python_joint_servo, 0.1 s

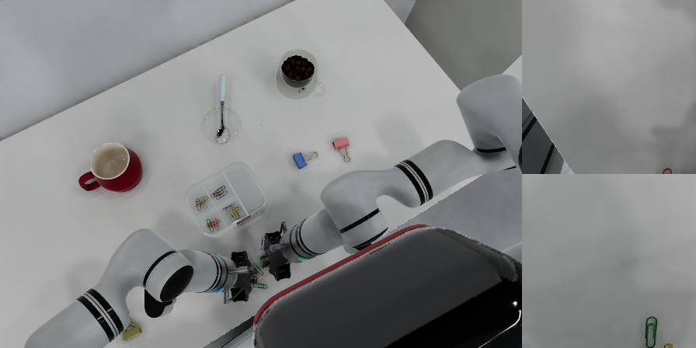R joints 33 108 -158 -99 27 61 198, 189 -11 11, 11 33 -94, -94 34 0, 8. L joints -49 -102 157 83 -67 -53 230, 180 33 11, -17 -30 -94, 85 -52 1, 9. Camera 124 46 806, 27 -18 -95, -55 -83 0
right.servo_j([0.573, 1.889, -2.749, -1.723, 0.464, 1.061, 3.451])
right.gripper.move(0.008)
left.servo_j([-0.858, -1.785, 2.743, 1.442, -1.168, -0.919, 4.013])
left.gripper.move(0.009)

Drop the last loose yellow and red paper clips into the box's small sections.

right.servo_j([0.563, 1.890, -2.748, -1.725, 0.456, 1.061, 3.446])
right.gripper.move(0.000)
left.servo_j([-0.858, -1.784, 2.740, 1.434, -1.183, -0.919, 4.030])
left.gripper.move(0.000)
